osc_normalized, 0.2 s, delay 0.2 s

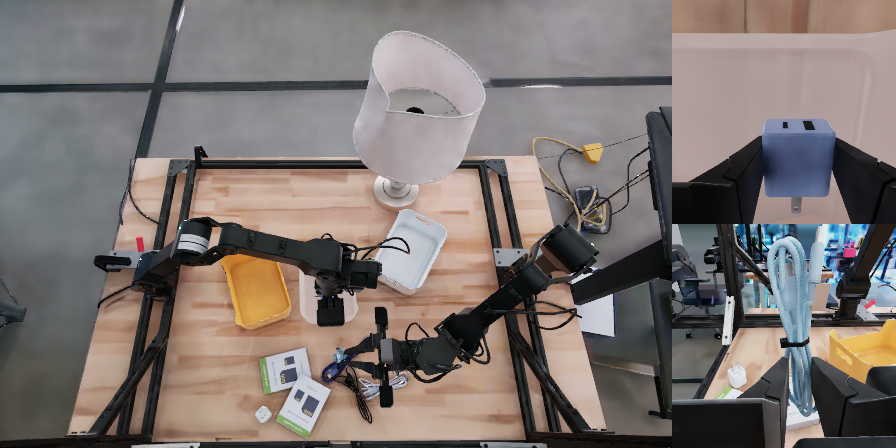R -203 -12 181, -1 99 -15, 100 1 0, 12. L -36 23 54, 0 -1 -100, -100 -4 0, 38. Camera -313 4 1036, 43 0 -90, 0 -100 0

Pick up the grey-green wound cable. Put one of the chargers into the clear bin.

[0.000, -0.002, -0.011, 0.000, 0.000, 0.000, 1.00, -0.001, 0.000, -0.050, -0.008, -0.001, 0.011, -0.30]
